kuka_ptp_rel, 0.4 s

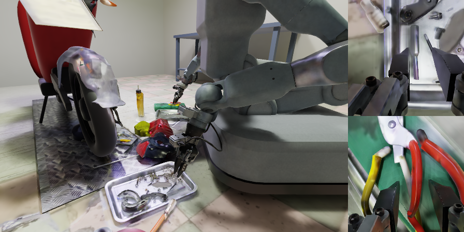R joints -76 32 28 24 61 -23 -41, 178 -810 74, 43 -8 -90, -55 -82 -19, 31. L joints 105 -70 -10 -115 -53 18 -55, 180 226 88, 37 20 -91, 48 -88 0, 23. Camera 196 767 497, -1 -94 -33, -100 1 0

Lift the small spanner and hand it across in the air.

R: PTP_REL {A1 -5.04, A2 -0.95, A3 2.68, A4 4.71, A5 2.78, A6 -1.14, A7 1.93}
R: GRIP(31.0)
L: GRIP(22.7)
